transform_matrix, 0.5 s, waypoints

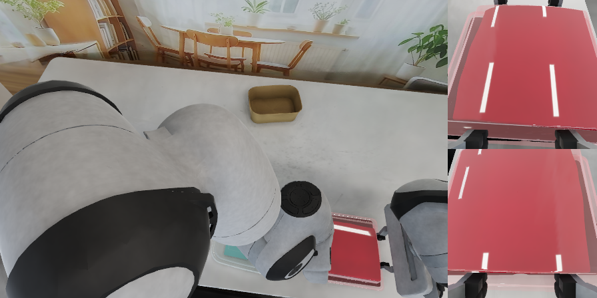R 324 -361 53, -1 35 -94, 100 3 0, 54. L 323 -207 55, 1 -37 -93, -100 -6 1, 53. Camera 137 2 768, 49 7 -87, 16 -99 1
right matrix: -0.032 0.999 -0.013 0.324 0.935 0.034 0.354 -0.361 0.355 -0.001 -0.935 0.053; gripper: 0.054
left matrix: 0.057 -0.998 0.012 0.323 -0.925 -0.057 -0.375 -0.207 0.375 0.010 -0.927 0.055; gripper: 0.053

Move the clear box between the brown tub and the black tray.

right matrix: -0.053 0.998 -0.022 0.327 0.926 0.058 0.372 -0.390 0.373 0.000 -0.928 0.104
left matrix: 0.050 -0.999 0.014 0.322 -0.928 -0.052 -0.368 -0.164 0.369 0.005 -0.930 0.103; gripper: 0.054
